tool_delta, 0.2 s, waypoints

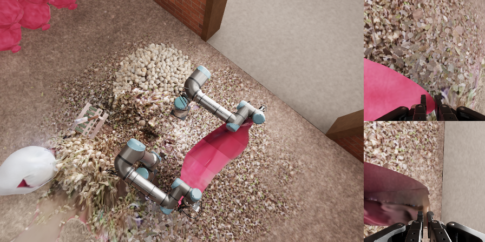R 600 1399 443, 35 84 42, 54 -55 64, 9. L -9 1497 -270, -32 86 -38, -56 -50 -66, 16. Camera 1927, 0 97 25, 100 0 0

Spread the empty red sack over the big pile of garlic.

R498505484499498501492 L486493491499499502484
